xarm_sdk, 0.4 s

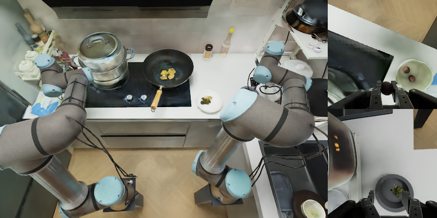R 521 -553 191, 0 -22 -98, 8 97 -22, 55. L 586 559 165, 20 0 -98, -33 94 -7, 22. Camera -97 48 1067, 50 -2 -87, -5 -100 0
right.set_servo_cartesian([520.6, -553.4, 191.3, -167.4, 0.8, 175.7])
right.set_gripper_position(538)
left.set_servo_cartesian([586.0, 559.4, 164.6, -176.1, 10.7, -160.0])
left.set_gripper_position(213)

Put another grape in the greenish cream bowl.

right.set_servo_cartesian([520.6, -553.4, 191.1, -167.4, 0.8, 175.7])
right.set_gripper_position(542)
left.set_servo_cartesian([567.1, 648.8, 96.7, -176.0, 11.2, -160.1])
left.set_gripper_position(212)
